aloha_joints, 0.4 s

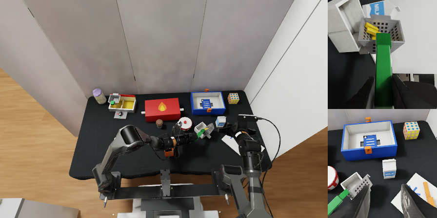R joints -8 32 -35 1 46 -2, 202 -332 271, 76 -7 -64, -10 -99 -1, 32. L joints -61 126 -54 15 -51 -86, 215 -172 105, 27 -92 -29, -7 -32 94, 18. Camera -199 -4 1042, 55 1 -83, -3 -100 -3
[-1.071, 2.191, -0.940, 0.258, -0.885, -1.497, 0.18, -0.135, 0.552, -0.604, 0.022, 0.798, -0.036, 0.32]

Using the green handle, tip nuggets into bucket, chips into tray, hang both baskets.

[-1.026, 2.243, -0.910, 0.307, -1.069, -1.702, 0.00, -0.135, 0.552, -0.604, 0.022, 0.798, -0.036, 0.31]
